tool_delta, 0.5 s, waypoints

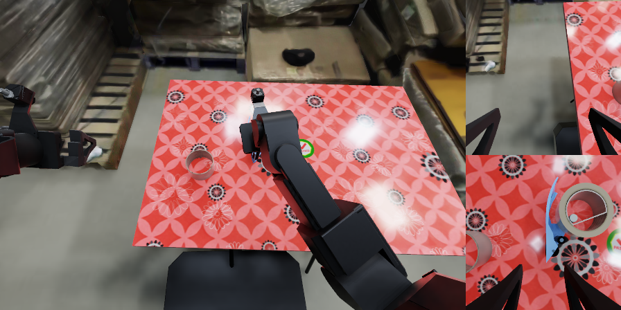R 69 459 303, -9 90 42, 98 0 19, 45. L -347 379 242, 2 75 66, 100 1 -5, 99. Base. Camera 584, 2 87 49, 100 -2 0

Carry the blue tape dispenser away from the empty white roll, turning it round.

R496505503501499502501 L500500499500500500501 B500500500
